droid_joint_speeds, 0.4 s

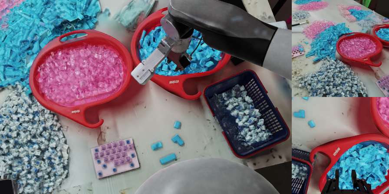R joints 109 26 -117 -78 25 17 74, 471 -111 187, 0 0 -100, 87 50 0, 27. L joints 78 34 -83 -127 -56 31 -50, 248 435 269, 74 -30 -60, -36 -93 2, 69. Camera 130 48 1072, 28 -6 -96, -22 -98 0

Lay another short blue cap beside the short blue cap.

[-0.12, -0.07, -0.31, 0.41, 0.36, 0.14, -0.24, 0.62, 0.00, 0.00, 0.00, 0.00, 0.00, 0.00, 0.00, 0.00]
